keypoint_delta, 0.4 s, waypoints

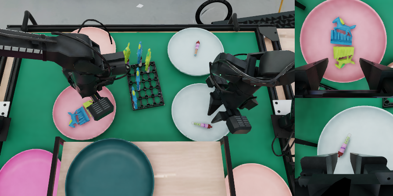R 197 696 235, -38 88 -28, -23 20 95, 24. L -176 691 283, -11 99 -9, -59 0 81, 67. Camera 749, 0 92 39, 100 0 0

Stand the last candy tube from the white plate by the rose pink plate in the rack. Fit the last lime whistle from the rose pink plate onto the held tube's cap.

R501504501499496492499501501 L503503500491498502498499496
